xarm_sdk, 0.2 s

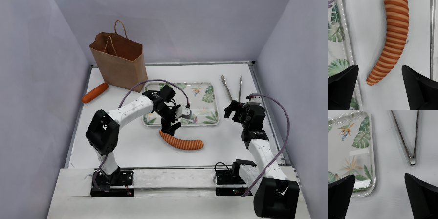R 306 -316 144, 91 2 -41, -8 -97 -22, 83. L 227 -2 115, -20 -60 -78, -98 10 17, 74. Camera -162 32 969, 50 1 -87, -1 -100 -2
right.set_servo_cartesian([306.2, -316.0, 143.5, -151.8, -62.4, -30.2])
right.set_gripper_position(850)
left.set_servo_cartesian([227.1, -1.6, 115.4, 167.5, -37.1, -88.3])
left.set_gripper_position(760)

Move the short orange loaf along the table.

right.set_servo_cartesian([306.2, -316.0, 143.7, -151.8, -62.4, -30.2])
left.set_servo_cartesian([242.6, 38.6, 114.4, 171.6, -34.7, -87.7])
